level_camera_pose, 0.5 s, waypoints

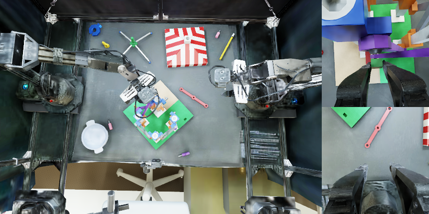R 243 725 204, -33 94 1, 3 -1 100, 33. L -60 793 175, 35 85 -40, -75 1 -66, 17. Camera 935, 0 98 18, 100 0 0
R561681301467594501503499600033 L485698294535585460425501434017

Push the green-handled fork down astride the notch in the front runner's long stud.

R561681301467594501503499600034 L485700294534585460424500434000
